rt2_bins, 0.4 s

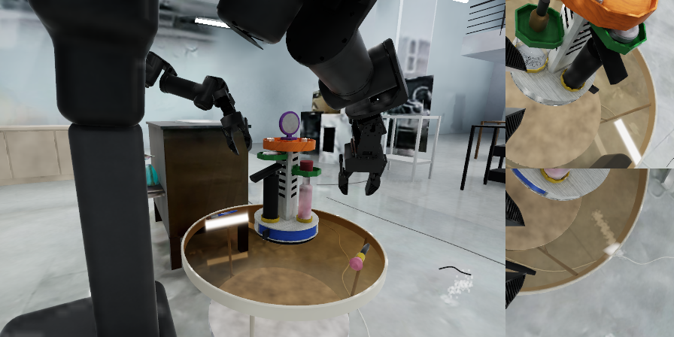R 535 -242 183, 39 40 -83, 76 -65 5, 44. L 375 129 251, 2 -63 -78, -81 45 -39, 35. Camera -2 -698 377, 44 87 -21, 89 -45 1

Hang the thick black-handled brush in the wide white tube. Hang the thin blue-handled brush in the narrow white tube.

0 113 109 88 128 133 96 135 113 137 99 150 110 99 159
